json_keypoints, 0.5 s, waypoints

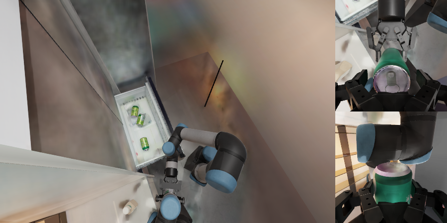R 148 93 472, -34 94 11, -94 -34 0, 59. L 148 92 580, 0 -1 -100, -94 -34 0, 85. Camera 200 10 1546, 16 -35 -92, -91 -42 0
{"right": {"points": [188.8, -18.9, 458.8, 185.5, 106.7, 471.6, 111.1, 79.9, 471.7]}, "left": {"points": [148.4, 93.0, 700.2, 99.0, 74.4, 580.4, 197.7, 109.8, 580.1]}}

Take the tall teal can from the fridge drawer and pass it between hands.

{"right": {"points": [188.8, -18.9, 458.7, 166.6, 99.9, 471.6, 130.1, 86.7, 471.7]}, "left": {"points": [148.5, 93.3, 692.1, 118.9, 82.3, 572.1, 178.7, 104.2, 572.2]}}
